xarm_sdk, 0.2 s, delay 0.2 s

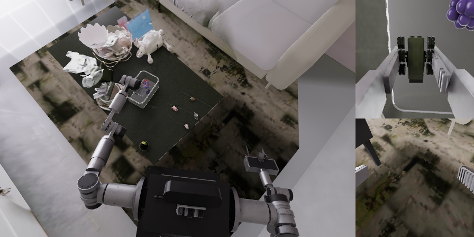R 320 -412 115, 79 -3 -61, -2 -100 2, 92. L 665 389 37, 28 -2 -96, -42 -90 -11, 29. Camera 60 49 1223, 34 2 -94, 11 -99 2
right.set_servo_cartesian([319.9, -411.9, 115.2, 178.5, -52.4, 0.0])
right.set_gripper_position(850)
left.set_servo_cartesian([664.7, 388.8, 36.7, -173.7, -15.0, -26.5])
left.set_gripper_position(264)

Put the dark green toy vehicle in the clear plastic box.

right.set_servo_cartesian([320.1, -411.8, 115.5, 178.5, -52.3, -0.1])
left.set_servo_cartesian([666.3, 389.2, 24.1, -173.3, -15.0, -26.3])
left.set_gripper_position(381)
